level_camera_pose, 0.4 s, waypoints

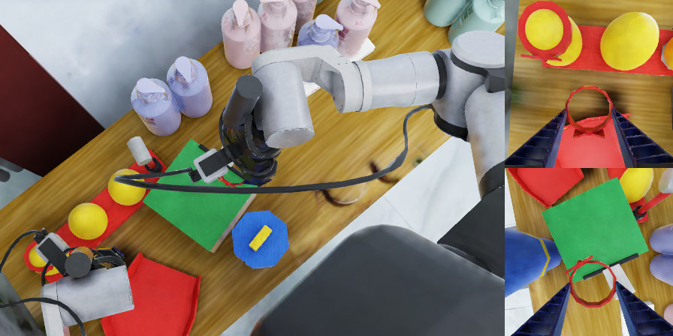R -29 936 197, -29 94 -18, -53 0 85, 61. L -307 1039 10, -28 94 18, 66 6 75, 61. Camera 1135, 0 98 20, 100 0 0
R493734299471594482447500585061 L423760252472594518566506575061

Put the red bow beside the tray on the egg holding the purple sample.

R483736292474594478435500576054 L423747257471594518566506575054
